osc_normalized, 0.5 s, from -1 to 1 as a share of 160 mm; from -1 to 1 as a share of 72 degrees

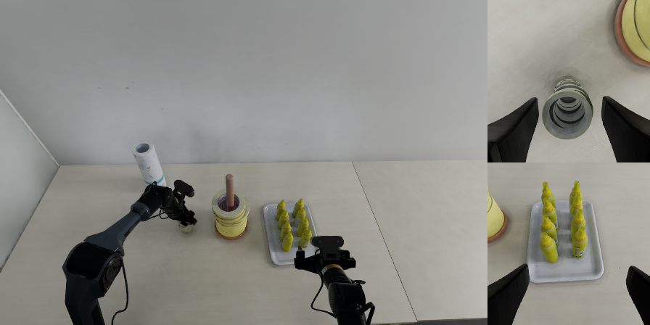R 217 -303 204, 76 -5 -65, -4 -100 3, 99. L 406 131 99, 23 -16 -96, -57 -82 0, 62. Camera -92 -54 963, 66 -4 -75, -4 -100 2

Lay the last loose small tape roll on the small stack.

[0.000, 0.000, 0.000, 0.000, 0.000, 0.000, -1.00, -0.195, 0.201, 0.308, -0.013, -0.036, 0.069, -1.00]
